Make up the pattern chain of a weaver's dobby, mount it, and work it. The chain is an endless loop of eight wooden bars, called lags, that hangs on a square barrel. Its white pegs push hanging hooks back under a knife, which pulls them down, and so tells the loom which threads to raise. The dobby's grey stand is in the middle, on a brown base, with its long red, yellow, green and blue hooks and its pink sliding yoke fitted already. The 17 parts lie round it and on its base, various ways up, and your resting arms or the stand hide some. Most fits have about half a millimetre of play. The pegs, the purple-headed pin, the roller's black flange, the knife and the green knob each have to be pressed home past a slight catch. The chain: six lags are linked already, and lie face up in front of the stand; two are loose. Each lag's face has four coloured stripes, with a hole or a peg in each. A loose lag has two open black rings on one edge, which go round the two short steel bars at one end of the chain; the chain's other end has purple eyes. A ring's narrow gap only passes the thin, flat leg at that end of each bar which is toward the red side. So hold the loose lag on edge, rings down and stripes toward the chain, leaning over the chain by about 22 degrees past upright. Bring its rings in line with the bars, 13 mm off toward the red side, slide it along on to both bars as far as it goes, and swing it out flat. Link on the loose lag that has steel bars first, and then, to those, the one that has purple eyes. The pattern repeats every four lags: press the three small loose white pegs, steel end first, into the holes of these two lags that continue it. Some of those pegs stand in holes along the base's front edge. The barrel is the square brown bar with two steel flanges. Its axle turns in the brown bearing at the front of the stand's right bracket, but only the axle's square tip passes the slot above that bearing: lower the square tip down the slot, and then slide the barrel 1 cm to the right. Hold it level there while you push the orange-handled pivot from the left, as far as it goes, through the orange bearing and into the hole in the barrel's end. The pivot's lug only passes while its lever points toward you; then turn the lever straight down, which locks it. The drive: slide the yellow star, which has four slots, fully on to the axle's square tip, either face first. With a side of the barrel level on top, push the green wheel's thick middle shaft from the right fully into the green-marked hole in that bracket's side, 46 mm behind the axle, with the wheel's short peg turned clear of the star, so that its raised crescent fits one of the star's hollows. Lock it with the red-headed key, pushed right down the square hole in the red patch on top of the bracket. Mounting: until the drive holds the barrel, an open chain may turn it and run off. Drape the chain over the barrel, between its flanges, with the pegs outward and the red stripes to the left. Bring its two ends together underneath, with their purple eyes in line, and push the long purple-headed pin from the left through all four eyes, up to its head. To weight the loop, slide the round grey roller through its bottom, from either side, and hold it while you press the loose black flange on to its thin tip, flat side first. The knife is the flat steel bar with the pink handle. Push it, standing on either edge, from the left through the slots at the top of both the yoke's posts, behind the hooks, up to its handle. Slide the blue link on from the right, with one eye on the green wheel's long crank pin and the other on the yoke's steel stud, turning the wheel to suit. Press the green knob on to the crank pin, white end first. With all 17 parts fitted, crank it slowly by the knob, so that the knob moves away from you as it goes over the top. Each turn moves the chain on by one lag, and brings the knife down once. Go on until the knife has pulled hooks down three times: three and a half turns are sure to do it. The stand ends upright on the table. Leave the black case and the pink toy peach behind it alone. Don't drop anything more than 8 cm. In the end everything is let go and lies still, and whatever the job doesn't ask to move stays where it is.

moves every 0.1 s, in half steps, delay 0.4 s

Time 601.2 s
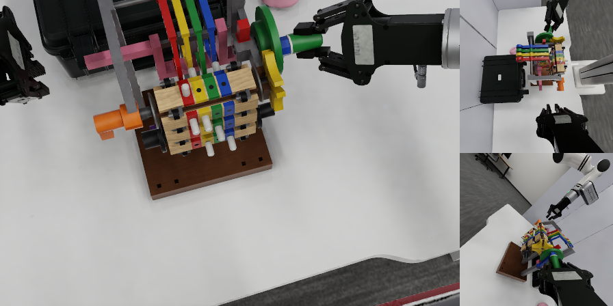C570 R518640338409537519482423562020e619594278 L453634321515599507528502404018e434570267

L497500497
L497500497
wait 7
R499498502
R499496504
